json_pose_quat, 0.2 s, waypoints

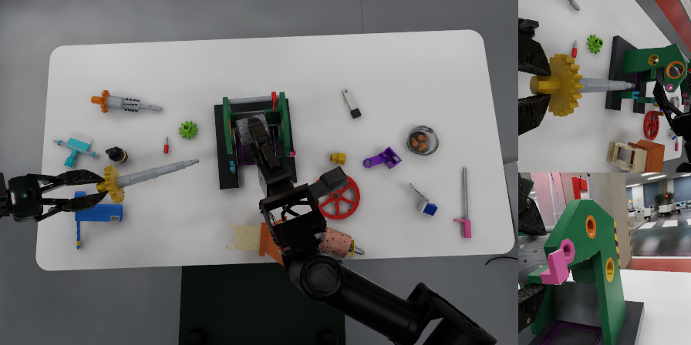R 508 12 142, 88 34 -33, -34 -2 -94, 55. L 387 341 122, 22 -77 -60, -97 -25 -3, 22. Camera 284 -8 867, 17 1 -99, -3 -100 -1
{"right": {"position": [0.508, 0.012, 0.142], "rotation": [0.494, -0.647, 0.496, -0.303], "gripper": 0.055}, "left": {"position": [0.387, 0.341, 0.122], "rotation": [0.263, 0.704, -0.553, 0.360], "gripper": 0.022}}

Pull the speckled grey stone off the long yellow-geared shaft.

{"right": {"gripper": 0.042}, "left": {"position": [0.413, 0.339, 0.125], "rotation": [0.249, 0.687, -0.571, 0.375], "gripper": 0.008}}
